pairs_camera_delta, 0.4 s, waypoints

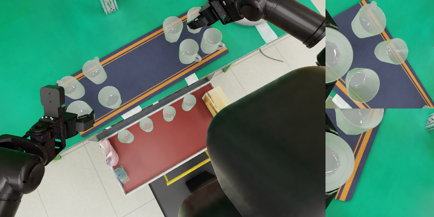R 131 -368 856, -46 -18 87, 59 -79 16, 78. L -280 11 717, 7 -39 92, 99 11 -2, 80. Camera 828, 0 -20 -98

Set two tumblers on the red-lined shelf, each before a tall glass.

R: position x=+3 y=+0 z=-30 rotation rx=-0.4 ry=+0.3 rz=+0.0 grip=-11 | L: position x=+0 y=+0 z=+0 rotation rx=+0.2 ry=-0.2 rz=+0.0 grip=-13
